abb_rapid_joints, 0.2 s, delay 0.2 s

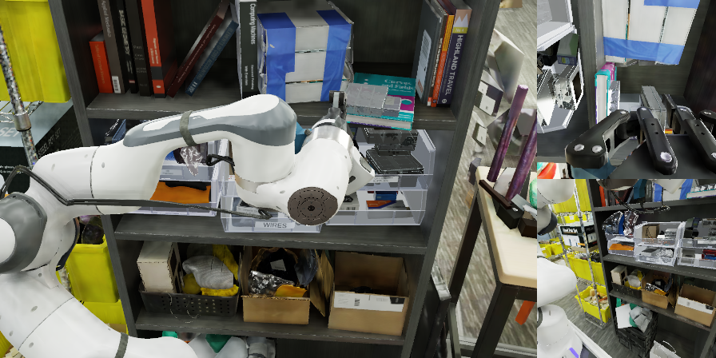R joints -110 -57 43 -135 125 104 0, 495 -284 858, 99 -11 0, 0 4 100, 22. Camera -408 -273 1285, 82 12 -56, 15 -99 0
MoveAbsJ [-110.1,-57.4,43.1,-135.4,124.8,104.0,-0.1], vmax, fine, tool0;
g_MoveTo 21.5;

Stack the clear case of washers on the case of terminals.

MoveAbsJ [-115.5,-52.9,51.7,-128.0,128.7,109.7,0.3], vmax, fine, tool0;
g_MoveTo 0.2;
